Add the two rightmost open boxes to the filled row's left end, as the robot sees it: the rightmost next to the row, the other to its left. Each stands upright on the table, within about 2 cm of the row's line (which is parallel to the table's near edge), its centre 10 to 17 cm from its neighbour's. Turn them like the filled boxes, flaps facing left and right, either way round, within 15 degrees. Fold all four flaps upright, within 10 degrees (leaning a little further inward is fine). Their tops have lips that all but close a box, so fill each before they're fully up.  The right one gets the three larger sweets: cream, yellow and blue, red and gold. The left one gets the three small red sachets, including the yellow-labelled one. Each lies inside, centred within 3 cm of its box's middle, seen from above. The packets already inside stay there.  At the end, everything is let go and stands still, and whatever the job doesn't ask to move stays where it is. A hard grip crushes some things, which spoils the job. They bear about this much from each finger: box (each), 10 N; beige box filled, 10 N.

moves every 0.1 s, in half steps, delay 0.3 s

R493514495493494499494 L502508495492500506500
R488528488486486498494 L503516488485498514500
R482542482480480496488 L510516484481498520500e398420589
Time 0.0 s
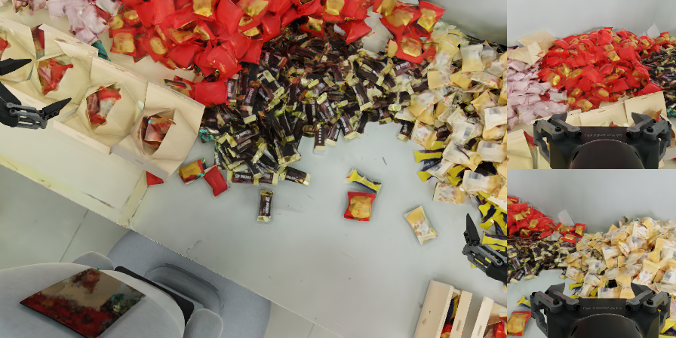C582 R603694261506557582600498494102e540662133 L414697321556559559573500431102e340648193

R482550480479480497488 L515518480475498523500e345336658
R479552479477478498488e552436488 L513532467469502528500e363316705
R479552479477478498488e556432493 L509532467469502528500e419350712
R482552476474478497488 L510526471472502529500
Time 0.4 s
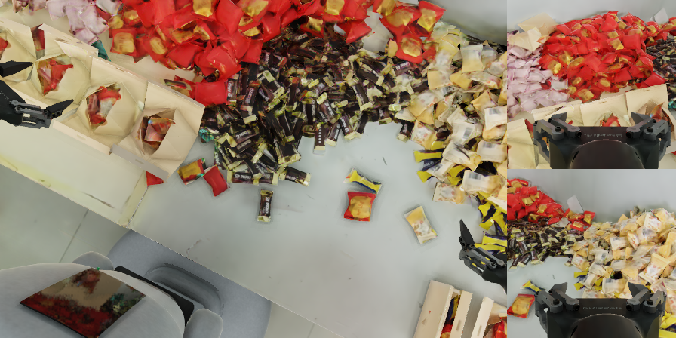C582 R600702258497567574600496508088e547655132 L415701318545574550575499434102e328634213

R477554475474478497488 L510522475474500528500
R480550476476478496488 L516520473477500522500
R479550479477478498488 L516520473480496518500
R482548482479478497488 L519520466483490515500
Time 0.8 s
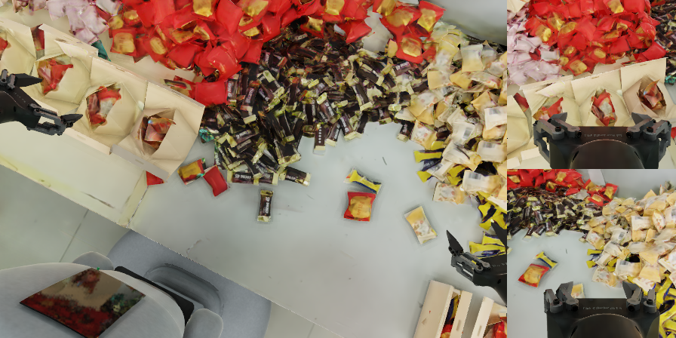C582 R595712254488579561597496524073e556645133 L417707311529590533576499435102e317612250

R482548486478476495488 L527518465485486511500
R483548493483482497490e547454533 L532518456485484510500
R487544500488490499494e534470528 L532514456485486510500
R495530498493496499500 L520506473492494506500
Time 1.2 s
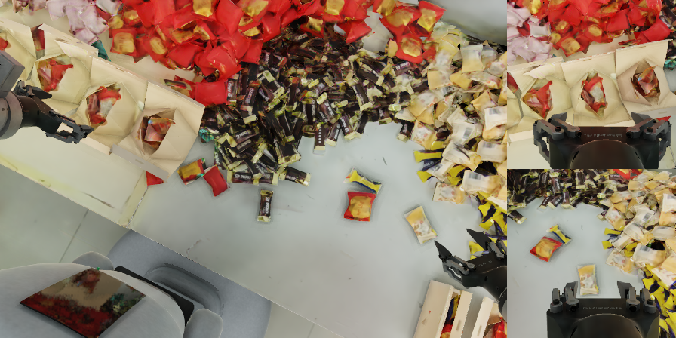C582 R591722251482587546592499539057e565637137 L421711304517596523582499443102e323609274

R495524504 L517506481494494505500
R498524510 L517508474491490504500
R494526510 L519508475492492506500
R495518509 L510506484495494504500e537482544
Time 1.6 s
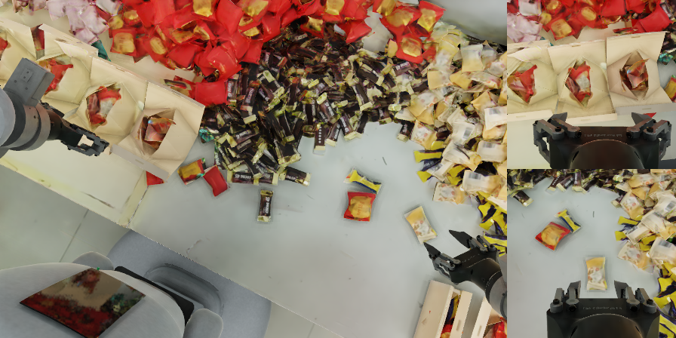C582 R590728251481589542591500542054e569635141 L426713298511598516586499449102e332608289

R500508504 L510504489496496502500e531480536
L507504488495494503500
Re505488502 L508504489495496504500
Re507486501 L507504492497496504500
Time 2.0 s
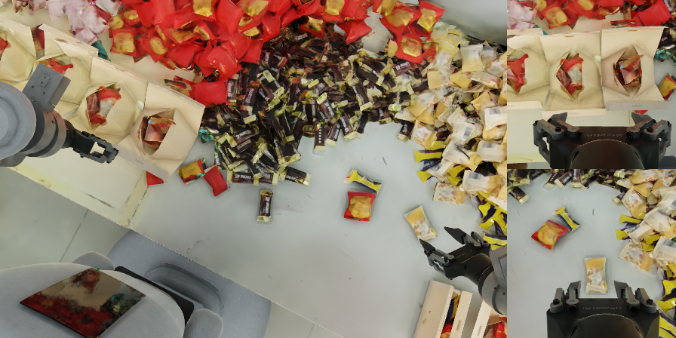C582 R589731252481589542591500542054e569636143 L428714294508599513588499452102e338607297

L507502492
L506504490496496502500
L506504490495496503500
L505502496
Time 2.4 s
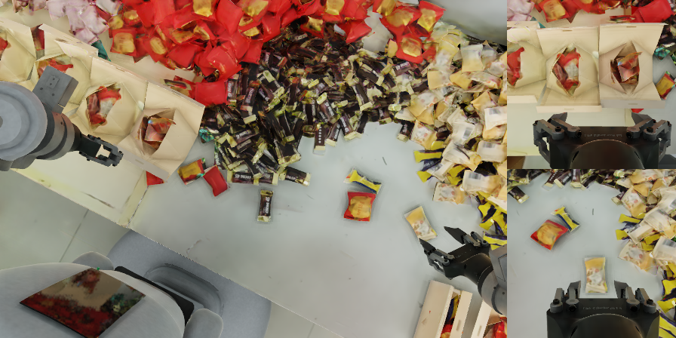C582 R589731252481589542591500542054e570635143 L430714293506599511589500455102e342605302

hold
hold
hold
hold
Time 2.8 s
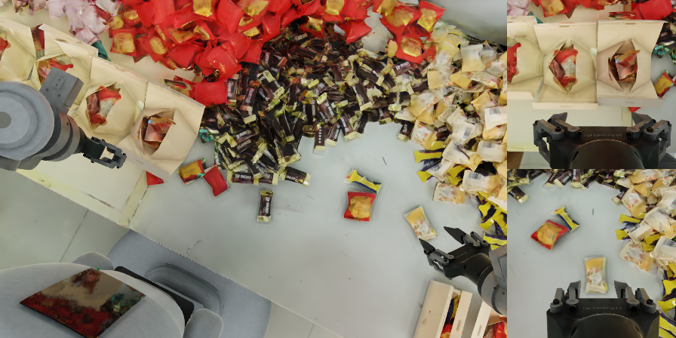C582 R589731252481589542591500542054e570636143 L430715291505599509590499457102e345605304

hold
R495512507501502502500 L496516491495494503500
R489526514 L490534483489488505500
R487532515 L487546482487488506500
R491526513 L488550484487488506500
R495522513 L490552489493492503500e534500526
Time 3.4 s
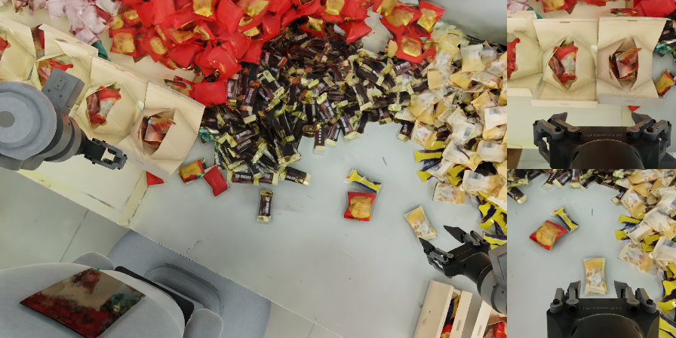C582 R588734254481589542591500541054e569638144 L430719289503600504592499461102e347605306

R494524512 L494554496e537498527
R495516507500502500494 L496548506
R497506504500502500494 L500544509
R498500501500500500488 L504518518
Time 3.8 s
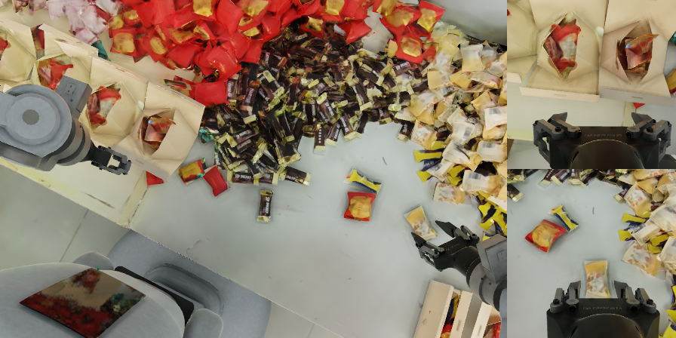C582 R587738256481589542591500541053e569642146 L429729287501600500594499465102e352607310

R498500501500500500488e505490502 L508494525e516480510
R498500501500500500488e507488501 L514480529e512474507
R500500500500500500488 L511478528
R498498501500500500488 L510480526
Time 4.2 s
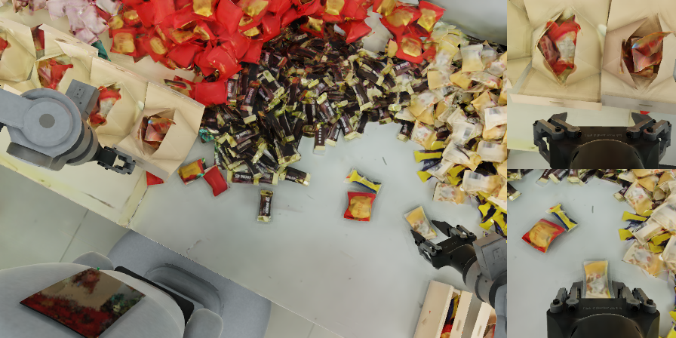C582 R587739256481588543592500540041e569643146 L429732289500600500594499466102e355606312

R498498501500500500488 L513478527
R496472502500500500488 L510470520
R495446503500500500488 L507462514
R480418514501500497494 L503452505
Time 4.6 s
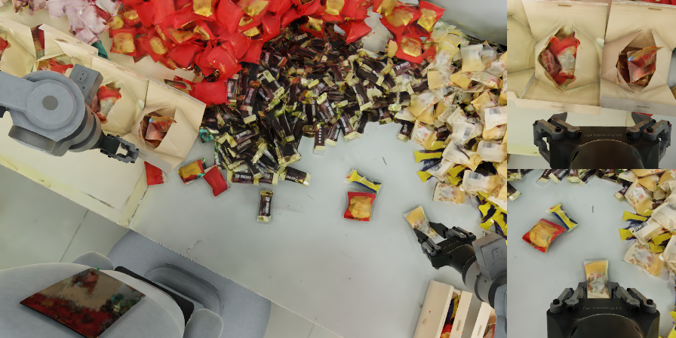C582 R586738256481589542592500540029e570640145 L432727294500600500594500465102e355602312

R460408519500500500494 L502444499
R461432516500498500494e517442499 L504464498
R478464510499498498504e517454503 L504486500e488512494
R488488499 Le491518495
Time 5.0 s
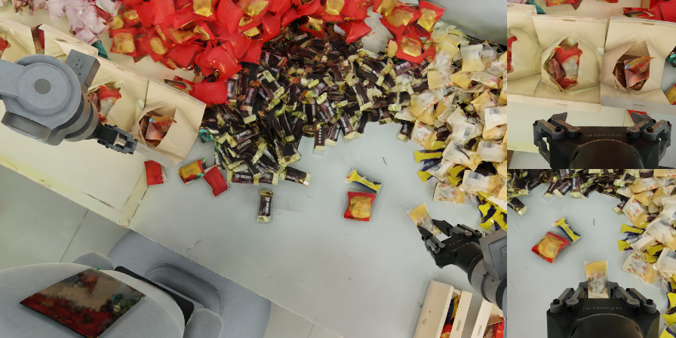C582 R583725258481588543592501539028e571634144 L432719295500600500594500466102e353601311

R488492499
R492490502
R495488503e512464506
R495490503e514456507
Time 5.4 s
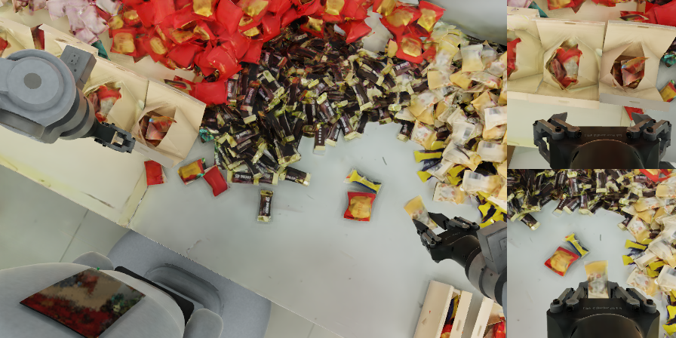C582 R579719260481589542592500540028e574626144 L432717295500600500594500466102e351601309

R496494497
R492496497
R496498500 Le496512497
Re504484505 Le497512499
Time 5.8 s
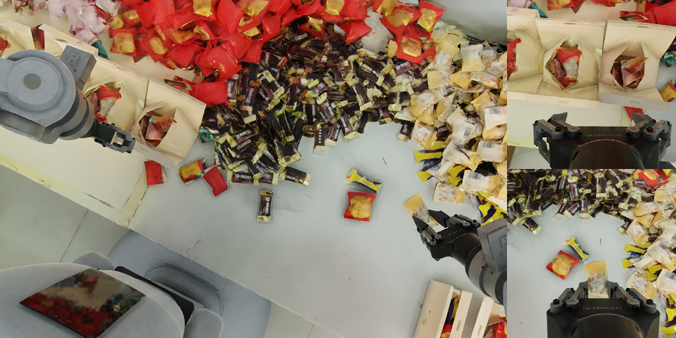C582 R578717261481589542592500540028e575622145 L432717295500600500594500465102e351601309

Re504484503
hold
hold
hold
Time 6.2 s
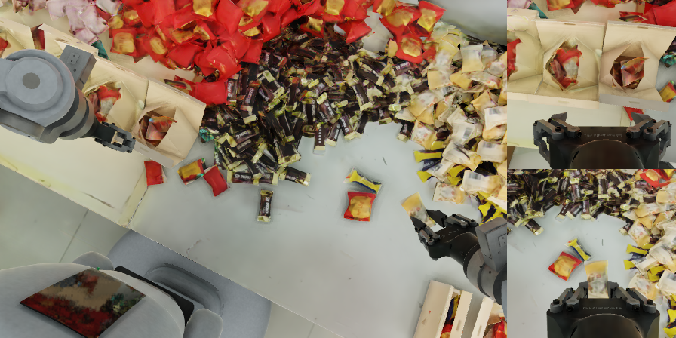C582 R578717261481589542592500540028e575621145 L432717295501600500594499465102e350602309

R477500507503496501490 L510500522
R453498514503490501490 L520502541
R438498519502488504490 L527502556
R437498521502488504490 L525500557
R440498522504488503490e501522511 L526498559500496500500
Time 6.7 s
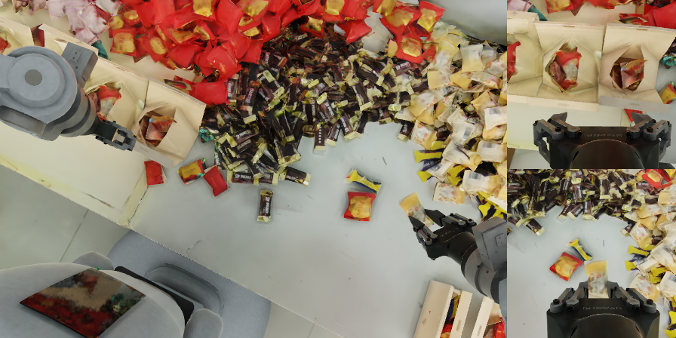C582 R574717262480588542590499543028e575622146 L434718298500600500594500465102e352602310

R437496521504488503490e503518512 L529498560
R439498520502488504490 L529500560e525510515
R438498519502488504490 L529500560e522512514
R439498520502490504490 L524502555
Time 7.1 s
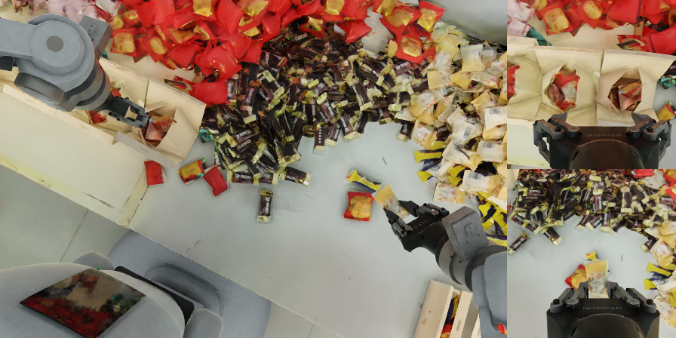C582 R561716266475587542586500551028e575628148 L440717311500600500594500466102e358601313

R439496520502490504490 L527500556
R437496521504488503490e503522521 L527500556
R438498519504488503490e504518522 L527500556500496500500
R438498519502488504490 L525504557
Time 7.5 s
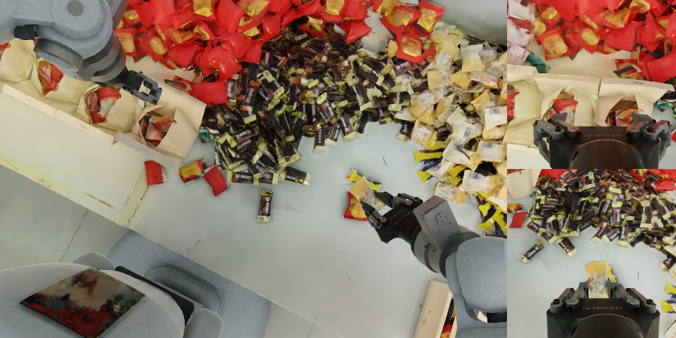C582 R549716270470586541582501558028e575635151 L445717321500600500594500466102e363602316

R438498519502488504490 L526508554
R439496520504488503490 L520528541
R438498519502488504490 L514544529
R438498519502488504490e505522533 L502558514
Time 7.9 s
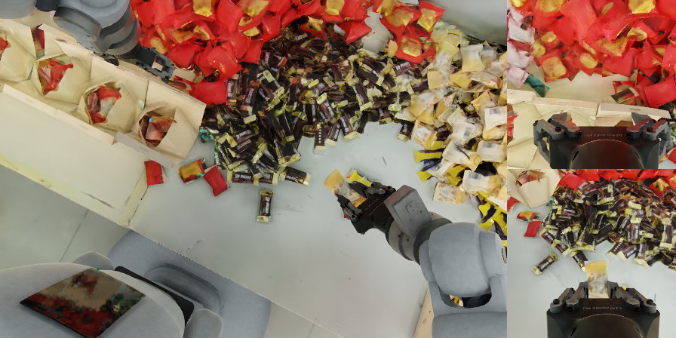C582 R538715274466585540577501564028e575640156 L450719332500600500594500467102e369603319

R439496520502488504490e511508537 L498560505
R441498520503488501490 L494556496
R439498520503488501490 L495550494
R438498519501488502490e521488548 L490522485
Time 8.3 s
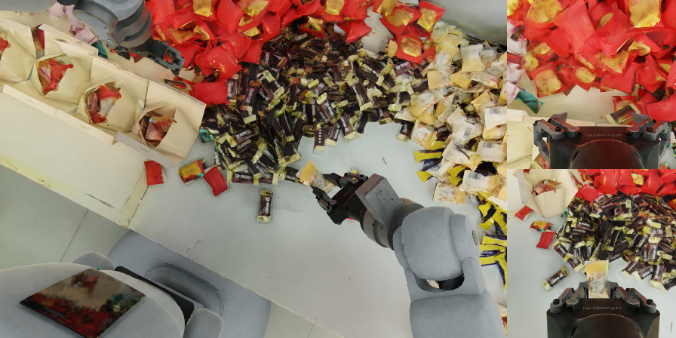C582 R527715277461584538572502570028e576644161 L451728334501600500594499467102e373605321

R442498519501488502490 L486494476e495482498
R444498518503488501490 L486478471e487474495
R440498518502488504490 L487476468
R440498518502488504490 L484480468
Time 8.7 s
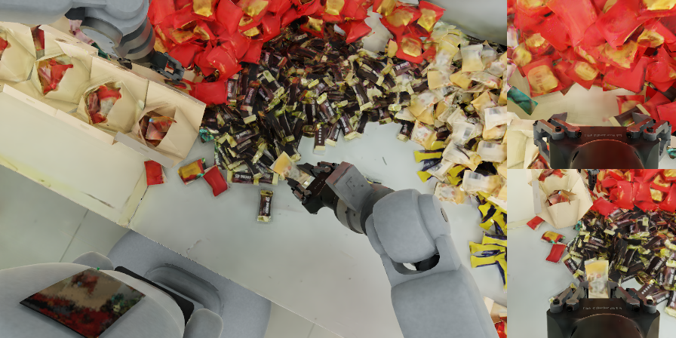C582 R516715281457583536566501575028e579643170 L449733332500600500595500467102e373607321

R442500519501490502490e512492557 L487480468
R442500519501490502490e511490559 L488482470
R444500518502488499490 L488482470
R445500520503488501490 L491476476
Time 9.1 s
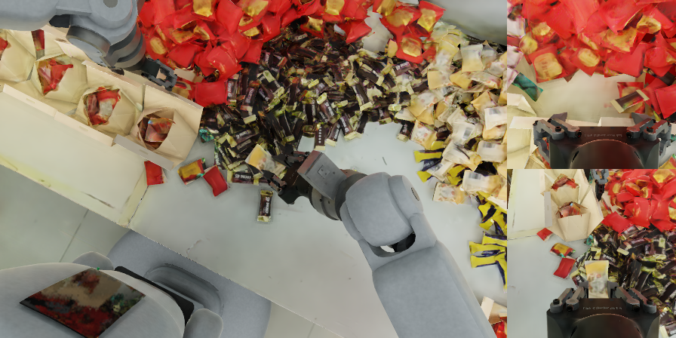C582 R504714285453581534560501580028e580644180 L447728326500600500594500467102e370604320

R445502520501488502490 L493468481
R445502520501488502490 L491458482500500500460
R443500521501488502490 L487450477502502499460
R444502522501490502490 L480466463504504498460e453504476
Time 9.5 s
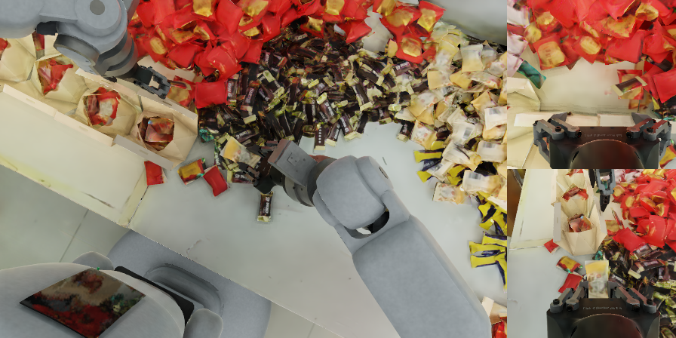C582 R491714289449580531552501585028e581644193 L444723322500600500594500467098e364602317

R444504522503490501490 L473484453503504496479e449516473
R446504521503494501490 L466496443501506497491
R446502521 L468496447504506498500
R446502521e497460581 L467496445504506498500
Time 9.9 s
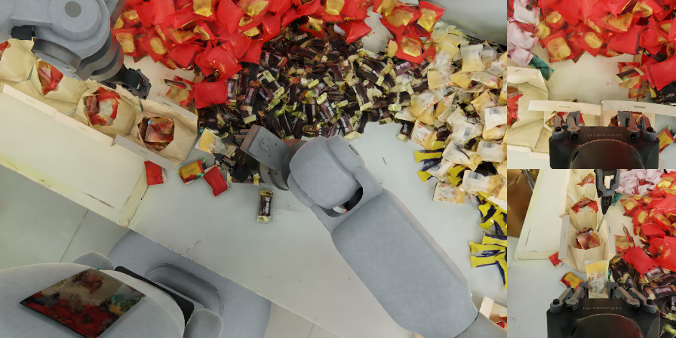C582 R479713294445579528546500589028e579644205 L440717315501600503594500465054e357601313

R448504521e491462582 L468496447504506498500
R449506522 L466496448
R449506522 L468496447504504498500
R467504514e487474553 L480496467
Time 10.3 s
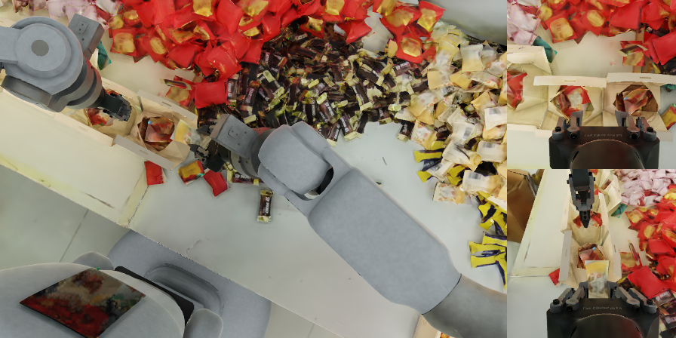C582 R469713297445579528546500589028e577641216 L434716307502600505592500462053e349603308

R475504512e488470548 L484498466499504498500
R475504517 L480498472502504499500
R467502514 L478498468
R481504507 L487500477
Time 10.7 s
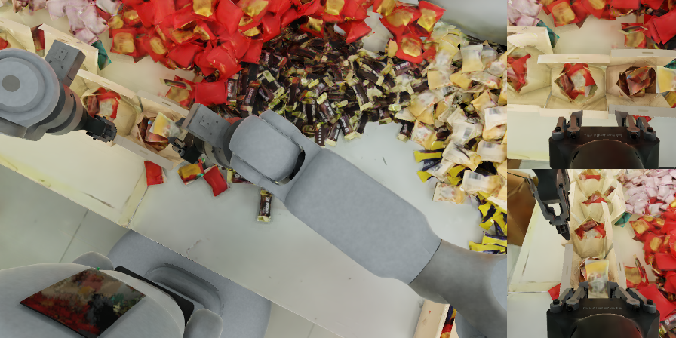C582 R462714301445579528546500589028e574639227 L429716300503600507591500460053e343604302

R484504508e491470533 L489500481500502500500
R485504510e490460540 L488500484
R489502510 L489500481
R492504506 L490500485502502499500
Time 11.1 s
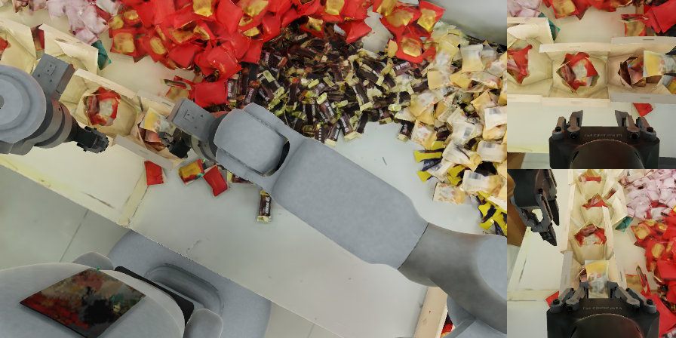C582 R456714302445578528546501589028e572637232 L426715295504600509591500458053e339605299

R489504505e491472527 L489500487
R489504505e489462532 L490500485
R495502507 L492500488
R495504507 L492502488
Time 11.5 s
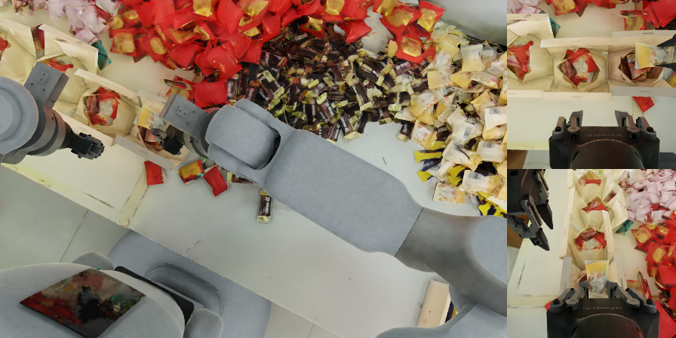C582 R453714304445578528546500589028e570632238 L424715292505599509590500457053e337606296

R495504504e493480517 L495502494
Re493478514 L496500497
R503502501
hold
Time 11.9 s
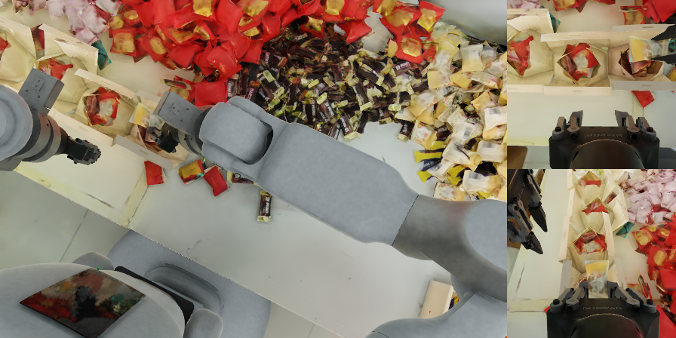C582 R452714305445579528545500589028e569627241 L423715291505599509590500457053e335606295

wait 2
R499524498497498499490
R498546496497496499490
R499554494499496498490e484498519
R498550492500496500490e485494520
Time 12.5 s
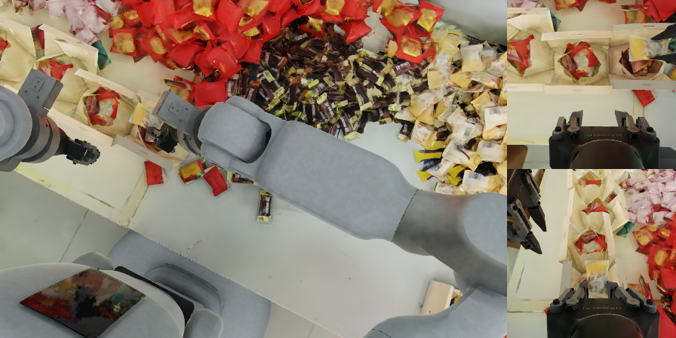C582 R452715305445579528545500589028e568626243 L423715291504599509590500457053e335606294

R501542497
R504538500
R501522497497500499514
R500510496497500499510e496496506
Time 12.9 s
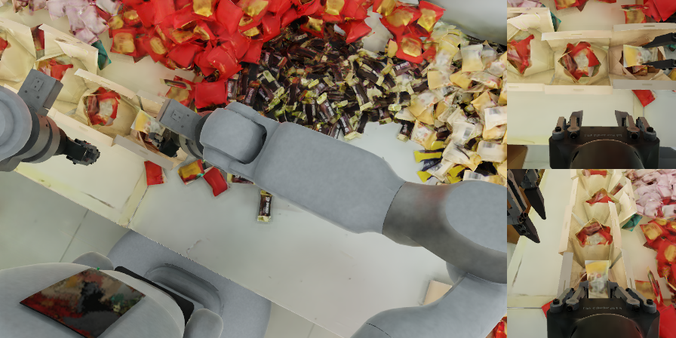C582 R451725304445579526542499591028e566626246 L423715291504599509590500457053e335606294

R502506495497500499507
hold
hold
hold
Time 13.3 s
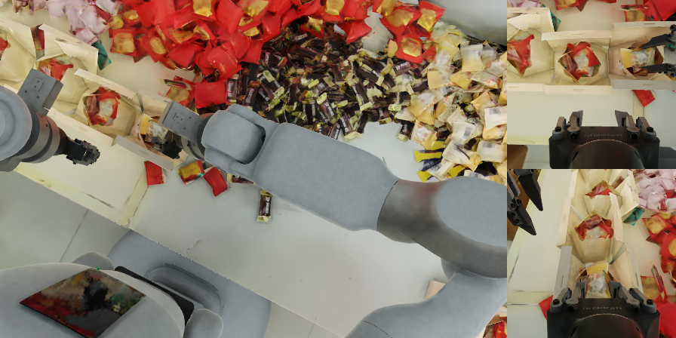C582 R451727304445579525542500591037e565627247 L423715291504599509590500457053e335606294

R500470500
R500440500
R499448503
R506450499
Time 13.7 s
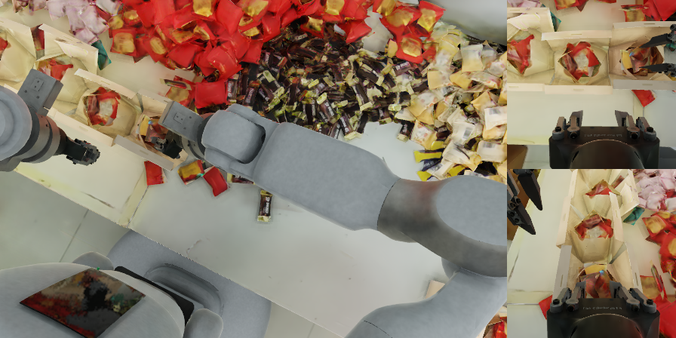C582 R451725303445580525542501591037e565625247 L423715291504599509590500457053e335606294

R517444490e516440492
R535452490e524436482
R553484481
R562506472
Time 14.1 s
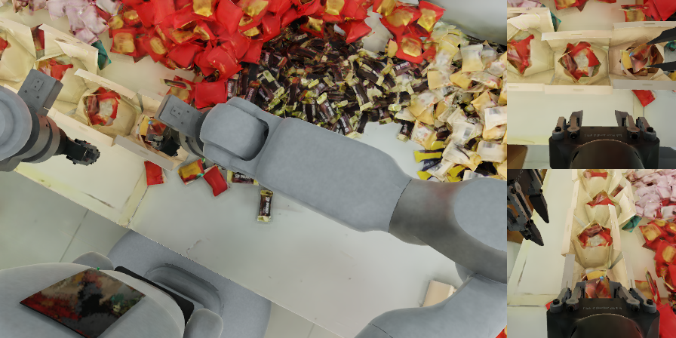C582 R453714303444579525542501591037e569618244 L423715291504599509590500457053e335606294

R559504474
R558502477
R560504478e527474458
R559504480e525474459
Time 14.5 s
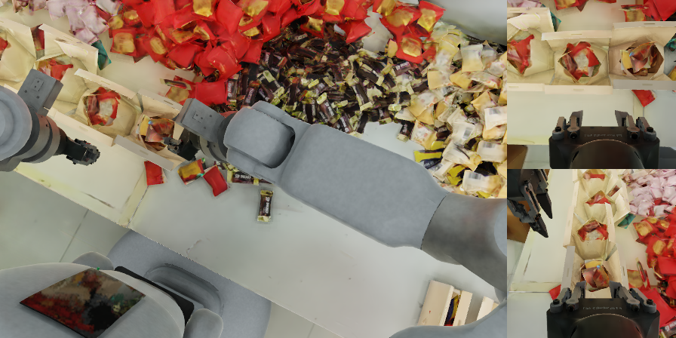C582 R464713299445579525542500591037e574611237 L423715291504599509590500457053e335606294

R562506481
R560506482498502496500 L504502498500514500500
R561506484 L510502497500528500500
R559504485498500496500 L514502498502536499500
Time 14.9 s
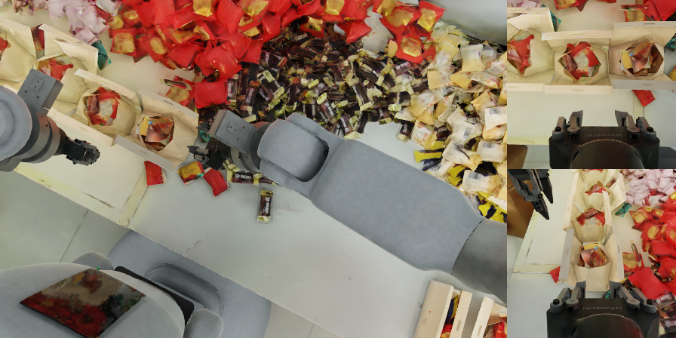C582 R476714295445580525542500591037e579607229 L423715290504599509589500455053e335606295

R561506484 L515504499502540499500
R563504488498500496500 L515504499499540498500
R565506489 L514504502500540500500
R565506491500502496500e517502452 L514502502502540499500e519478522
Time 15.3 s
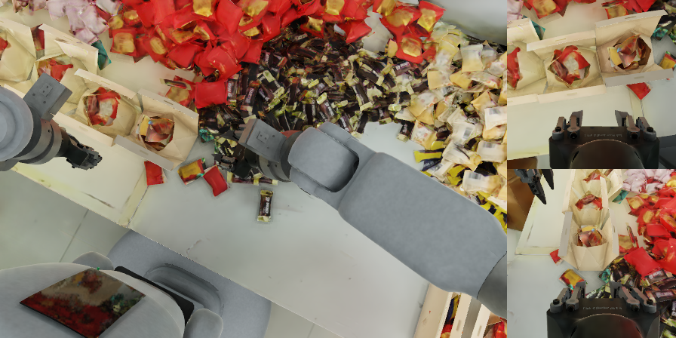C582 R488715292447581524542501591037e582605222 L426715289507599507575499434053e337606296

R565508489e516506450 L515502499502540499500e522474523
R561504489 L512502501500540500500
R562506490499502498500 L513504500500540500500
R564506489498502496500 L510504506503540501500
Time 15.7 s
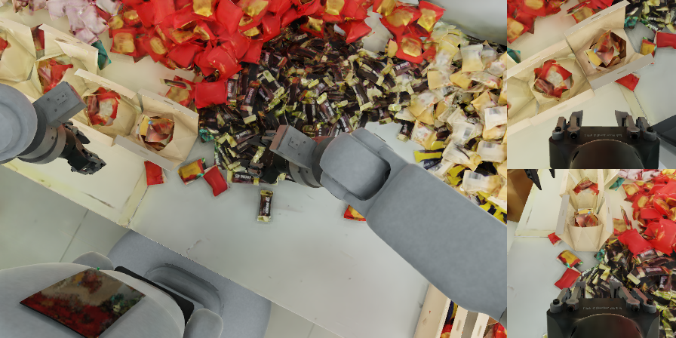C582 R500716289448582524542500591037e585603214 L429716288510599504552498415053e342600300

R563506488498500496500 L510504502501540502500e566424535
R564506489 L508502503501540502500e566430531
R565506489498502496500e507508459 L509502505502540499500
R565506489e507510459 L511504504502540499500
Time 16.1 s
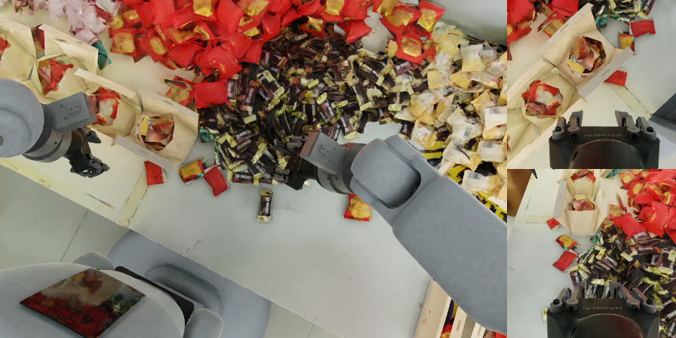C582 R511718287450583523541500591037e587603206 L432716288511599501525498403053e351589307

R562506490498502496500 L512504501501540502500e566450522
R562506490 L512502503501540502500e578442520
R564506489500502496500 L513502505502540499500
R565506489 L512502503502540499500
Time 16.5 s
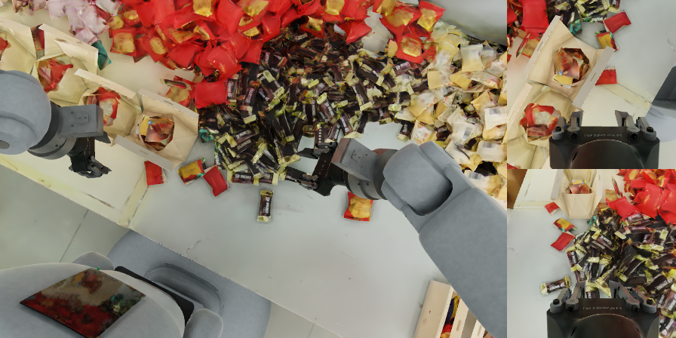C582 R523719284451585522541501591037e588603200 L435717287512599497496498400053e362580311

R563506488498502496500 L512502501500540500500e581448508
R565506489 L512502503500540500500e595442503
R564506489e501514471 L511504508503542501500
R565508487498502496500e501516471 L511504504502540499500
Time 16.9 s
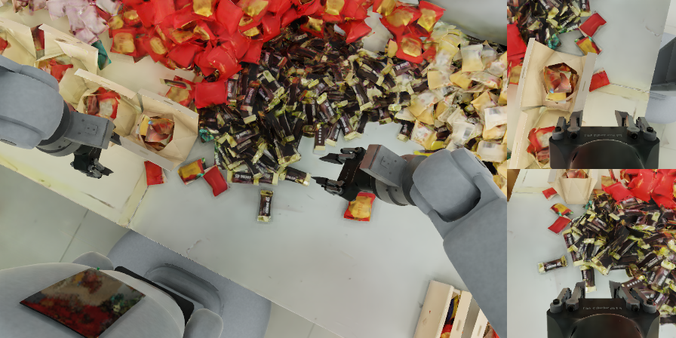C582 R535720282453586521542500591037e588603195 L438717286512599493467498406053e376572313

R563506488 L513504500502540499500e573468496
R562504490499500498500 L511504499500540500500e577468494
R565506489498502496500 L511502504503542501500
R565508487 L512502506502540499500
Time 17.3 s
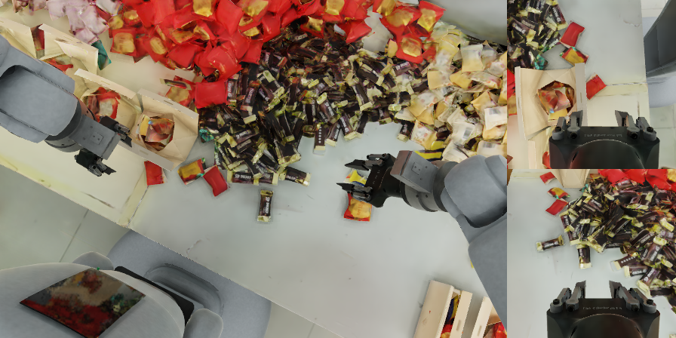C582 R546721279455587520542500591037e588604191 L440718286510599491445498417053e389565313

R565506487498502496500 L516502501500540500500
R561516489 L514502502500540500500
R556524491500500496500e501518497 L514504502502542499500
R528542493e500526509 L512506501500542500500
